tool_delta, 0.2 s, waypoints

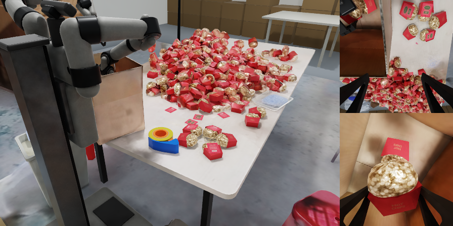R -307 576 1133, -16 98 10, 51 0 86, 75. L -363 322 1321, 18 98 12, -58 1 82, 89. Camera 705, 0 49 87, 100 0 0

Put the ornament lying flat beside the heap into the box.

R495498539501500498459 L500500500500500500501
